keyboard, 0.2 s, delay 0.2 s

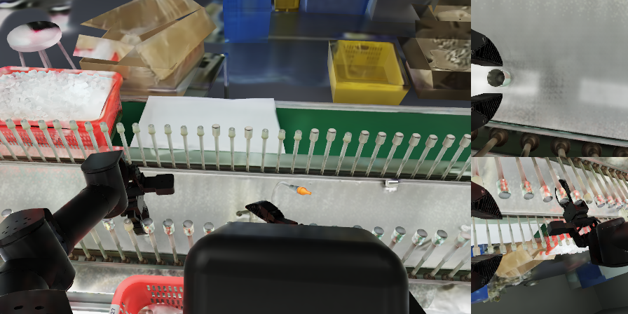R 37 671 428, -56 36 75, 8 -88 48, 44. L -264 959 588, 9 100 2, 9 1 -100, 35. Camera 1063, 0 75 67, 100 0 0

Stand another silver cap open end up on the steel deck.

R> f1 i4 q3 l6 L> d4 r22 w6 i4 q4 l4
